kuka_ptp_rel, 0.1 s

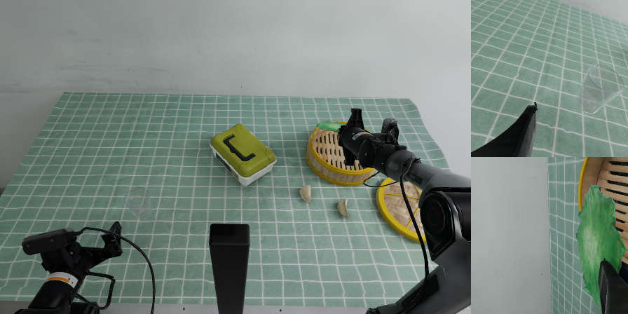R joints 1 95 -55 9 -5 82, 469 -295 159, 85 1 -53, -53 1 -85, 3. L joints 1 0 -1 3 27 -18, 171 307 130, 92 3 -39, 12 -97 22, 100. Camera -128 -4 739, 65 1 -76, 1 -100 1

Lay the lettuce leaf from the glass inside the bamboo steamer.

R: PTP_REL {A1 -0.42, A2 2.02, A3 0.96, A4 -2.14, A5 -2.70, A6 2.29}
R: GRIP(0.0)
